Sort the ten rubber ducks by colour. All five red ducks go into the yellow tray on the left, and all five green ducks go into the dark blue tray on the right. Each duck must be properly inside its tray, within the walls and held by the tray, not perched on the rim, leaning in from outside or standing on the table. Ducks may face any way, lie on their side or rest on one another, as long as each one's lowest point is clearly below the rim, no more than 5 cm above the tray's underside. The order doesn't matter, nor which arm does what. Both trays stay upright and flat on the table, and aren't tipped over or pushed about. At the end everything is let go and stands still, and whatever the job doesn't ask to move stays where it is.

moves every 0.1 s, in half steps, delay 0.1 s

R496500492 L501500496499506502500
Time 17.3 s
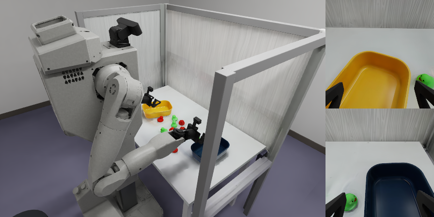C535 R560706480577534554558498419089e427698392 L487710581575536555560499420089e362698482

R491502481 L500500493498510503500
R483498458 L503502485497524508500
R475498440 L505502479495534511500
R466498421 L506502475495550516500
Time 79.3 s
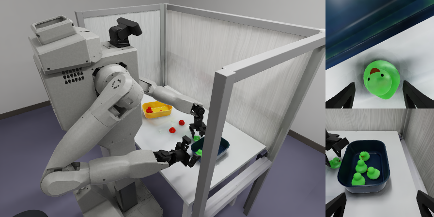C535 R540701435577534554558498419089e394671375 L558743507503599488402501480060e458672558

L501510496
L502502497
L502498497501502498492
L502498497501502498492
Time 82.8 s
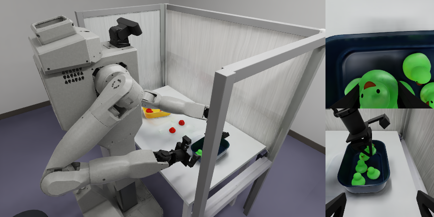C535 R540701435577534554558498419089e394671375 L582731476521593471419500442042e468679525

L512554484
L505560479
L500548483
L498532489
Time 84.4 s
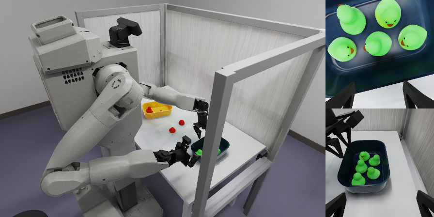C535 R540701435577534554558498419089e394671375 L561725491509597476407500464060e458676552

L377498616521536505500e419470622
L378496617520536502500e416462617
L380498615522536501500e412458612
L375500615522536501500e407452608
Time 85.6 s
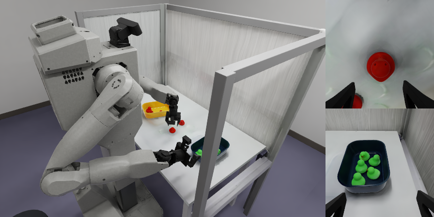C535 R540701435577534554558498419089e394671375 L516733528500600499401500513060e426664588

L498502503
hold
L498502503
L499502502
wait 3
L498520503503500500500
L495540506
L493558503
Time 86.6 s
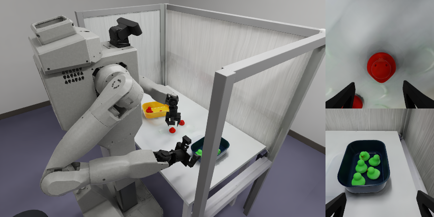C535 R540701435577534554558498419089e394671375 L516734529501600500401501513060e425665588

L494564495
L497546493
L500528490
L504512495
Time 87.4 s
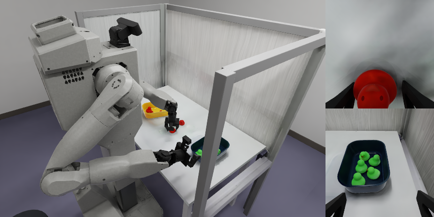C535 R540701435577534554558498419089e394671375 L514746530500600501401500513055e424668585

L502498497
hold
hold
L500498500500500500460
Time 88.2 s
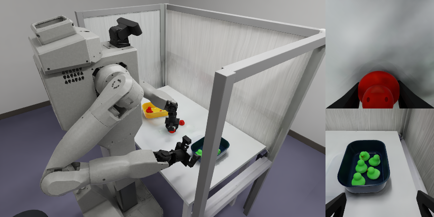C535 R540701435577534554558498419089e394671375 L515746529500600500401500513045e425668585

L500482500
L500464500
L495424514500496500490
L494390533501494498490
L479394581501488498490
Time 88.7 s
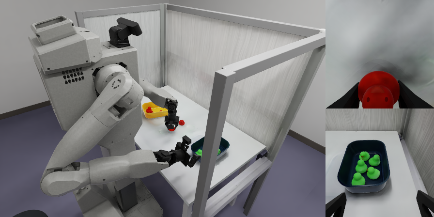C535 R540701435577534554558498419089e394671375 L514738528500600500401500513045e423666587

L464414615501482498490
L442456638502478501490
L433482647503476502490
L430500642502476504490
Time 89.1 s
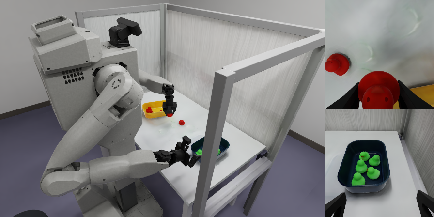C535 R540701435577534554558498419089e394671375 L509722549502600501400502501045e412656597

L430504637500476503490
L433504637499476502490
L434504640500476503490
L437516632500478503490
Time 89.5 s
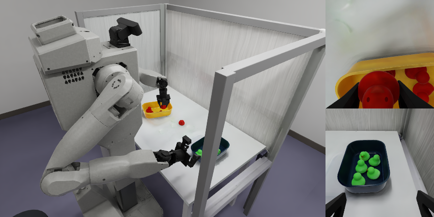C535 R540701435577534554558498419089e394671375 L497722574501600501401501486045e394648602

L442524621500480503490
L453542589499484502490
L465554561499488502490e471514489
L478546526499494502490e487520488
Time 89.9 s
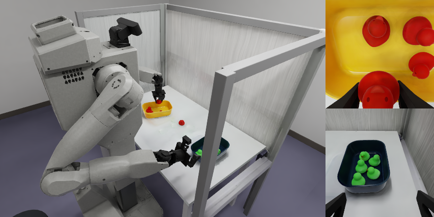C535 R540701435577534554558498419089e394671375 L489726596500600501403501474045e384644604

L486536502
L493520493
L502506494
hold
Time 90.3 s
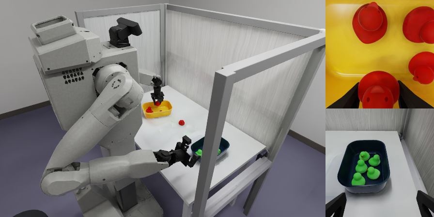C535 R540701435577534554558498419089e394671375 L486732597499600500404500472045e383647602

hold
hold
L501518498
L500538497
L498556496
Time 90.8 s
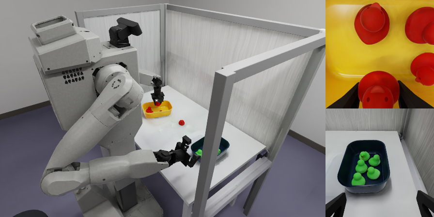C535 R540701435577534554558498419089e394671375 L487733598501600501404501472045e383648602

L497562493
L496550495
L496534495
L498514499497502500514
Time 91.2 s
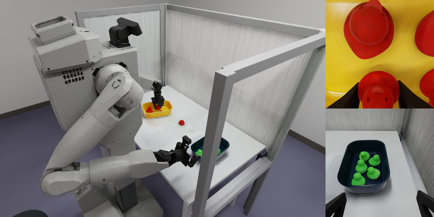C535 R540701435577534554558498419089e394671375 L487743597500600500404500472045e385651600

L499506502498500499512
L500484500500500500511
L501468498
L520436480500504500500
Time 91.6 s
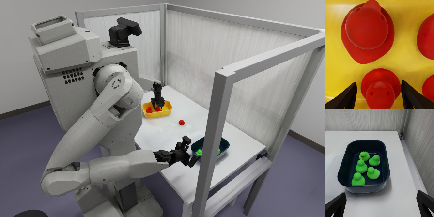C535 R540701435577534554558498419089e394671375 L487743596500600500404500473056e385652600

L541408468501506498500
L575412443502512497505
L596432421501516496505
L610464399500518497500e600542481
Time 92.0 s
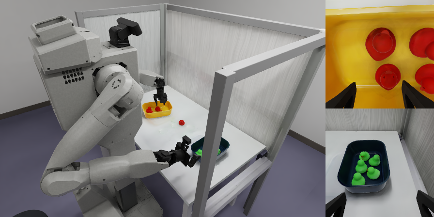C535 R540701435577534554558498419089e394671375 L495729590500600501403500478058e390650601

L608486388497520500500e608550470
L605502389497520500500
L604504390497518500500
L607502397500518500500
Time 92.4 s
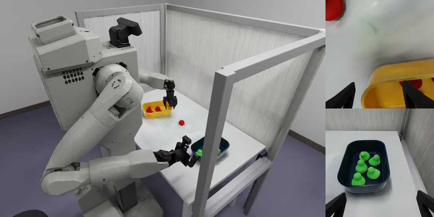C535 R540701435577534554558498419089e394671375 L513727570500600500401500490060e409657596

L607500402500518497500
L589516421500514497500
L568534436500512500500
L536534464500506500500
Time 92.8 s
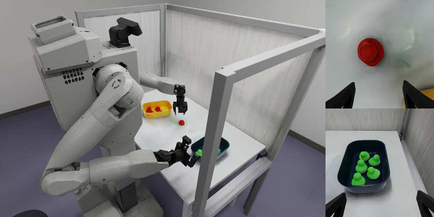C535 R540701435577534554558498419089e394671375 L531729554501600499400501500060e428662589

L513526485
L499512502
L498506506e504492505
L498502503e504492505
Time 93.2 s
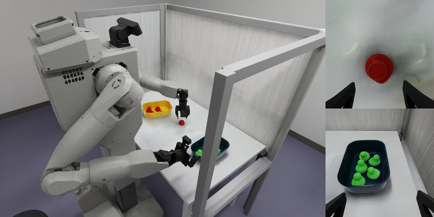C535 R540701435577534554558498419089e394671375 L534733550501600500400501502060e432664585

L498500503
L501498506
L500498507
L499498504
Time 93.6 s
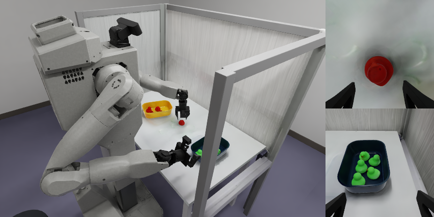C535 R540701435577534554558498419089e394671375 L534734550501600500400501503060e433664586

hold
hold
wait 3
L500520503502502501500
L501538506
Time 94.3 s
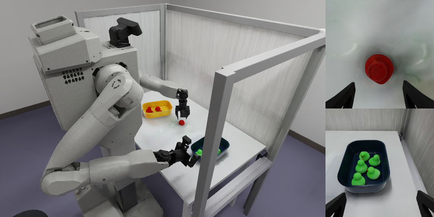C535 R540701435577534554558498419089e394671375 L534734551501600500400501502060e433664586

L500556503
L500562493
L495552486
L495538486
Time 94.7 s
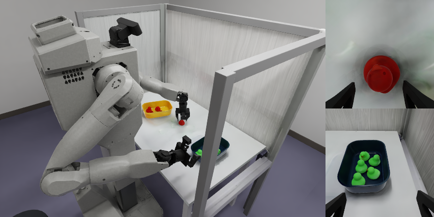C535 R540701435577534554558498419089e394671375 L535742553501600501400501501060e433665584

L500518493
L504506495
L504502495500502500492
L503502492500502500492
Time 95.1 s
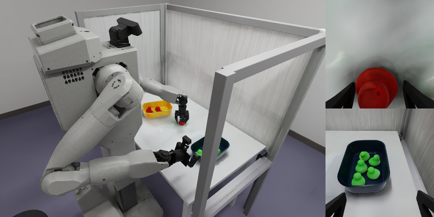C535 R540701435577534554558498419089e394671375 L534746552499600500400499502058e433667583

L503502492500502500495
L502502494
L502500494
hold
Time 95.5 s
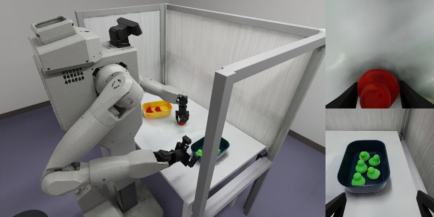C535 R540701435577534554558498419089e394671375 L534746551500600500400500503052e433667583

L500502500500500500460
L500502500500500500460
L498502499499500502466
L498502499499500502466
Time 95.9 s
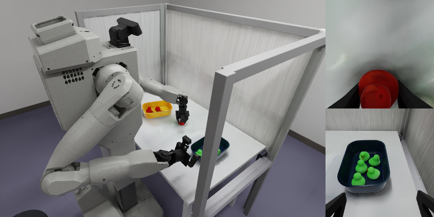C535 R540701435577534554558498419089e394671375 L534746551500600500400500503043e433667582

L500502500500500500466
L498484499
L498468499
L493428510500504500490
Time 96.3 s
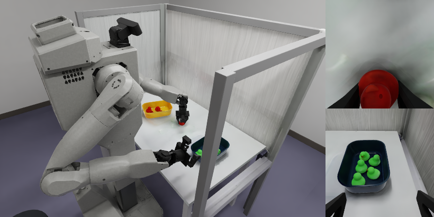C535 R540701435577534554558498419089e394671375 L534745551499600500400499503043e433666583

L490394525501508498490
L472386566505526496490
L454398595508542496490
L424438618510552497490
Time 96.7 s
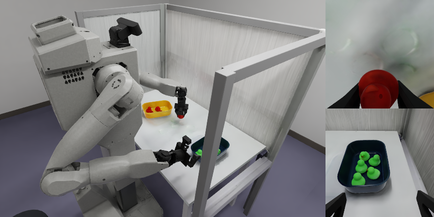C535 R540701435577534554558498419089e394671375 L531728555501600501402501518043e428660590

L413468627511558498490
L407490625510560497490
L435492586507538500490e422462533
L438488589507540497490e421462527
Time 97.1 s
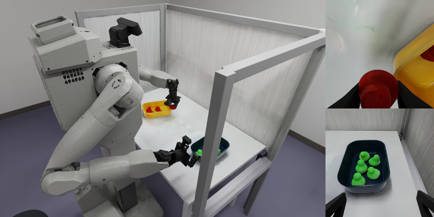C535 R540701435577534554558498419089e394671375 L516723575503600505415500552043e412649601

L465490556505530496490
L453502565505532496490
L445516583505540496490
L446534575504534498490
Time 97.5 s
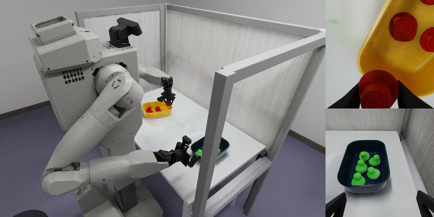C535 R540701435577534554558498419089e394671375 L509723586508599506431501573043e401645604

L455542566506520499490
L481536533503508500490
L489528505
L498512496
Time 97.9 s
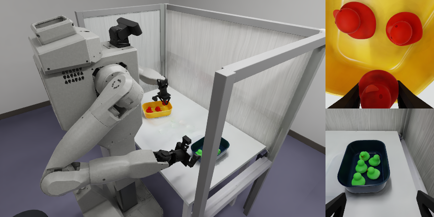C535 R540701435577534554558498419089e394671375 L502730597510599509441499581043e394643605

L504502495
hold
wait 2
L502516501
L504536501498500499490
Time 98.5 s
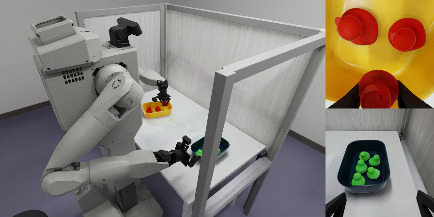C535 R540701435577534554558498419089e394671375 L502731596510599508442500581043e394644605

L504554501
L500564497
L498550496
L500532497
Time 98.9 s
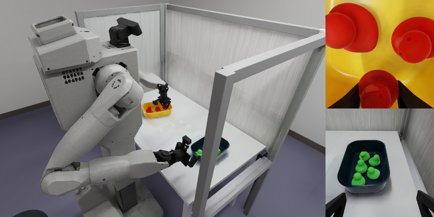C535 R540701435577534554558498419089e394671375 L503741597511599507442500581043e396647603

L501512498500500500514
L500502503500500500514e508488506
L500484500500500500513e502478511
L502462504
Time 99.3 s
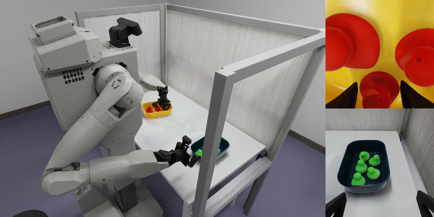C535 R540701435577534554558498419089e394671375 L501745595509599506442500582055e397647603

L505418506
L498388506
L499384502501500498534
L501394498502500497534
